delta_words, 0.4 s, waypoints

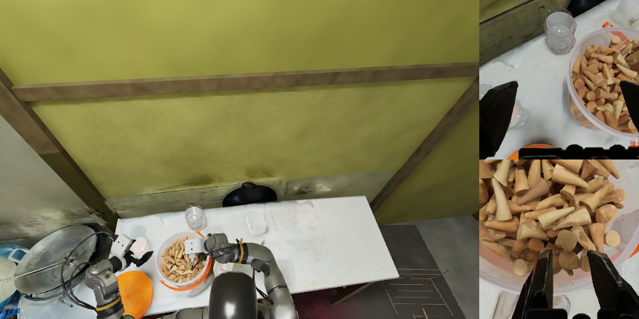R -147 928 335, -47 87 15, -13 -24 96, 28. L -345 843 313, 41 58 71, 88 -3 -48, 82. Camera 1132, 1 75 66, 100 -1 0

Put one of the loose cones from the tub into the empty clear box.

R left 11 down 28 away 4 tipaway 0 close 1 L right 0
